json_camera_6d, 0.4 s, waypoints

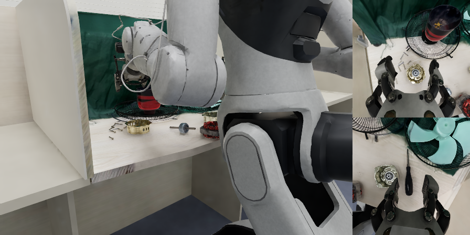R 215 -99 1087, -54 66 52, 50 -24 83, 63. L -172 -119 895, -31 39 87, 93 -9 37, 89. Camera 298, 1 -96 -27
{"right": {"position": [0.215, -0.099, 1.087], "rotation": [-0.676, -0.709, 0.203, 0.503, -0.242, 0.829], "gripper": 0.063}, "left": {"position": [-0.172, -0.119, 0.895], "rotation": [-0.221, -0.917, 0.333, 0.925, -0.089, 0.369], "gripper": 0.089}}

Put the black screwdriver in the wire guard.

{"right": {"position": [0.235, -0.063, 1.079], "rotation": [-0.728, -0.648, 0.221, 0.471, -0.239, 0.849], "gripper": 0.055}, "left": {"position": [-0.198, -0.076, 0.774], "rotation": [-0.286, -0.920, 0.268, 0.863, -0.126, 0.490], "gripper": 0.114}}
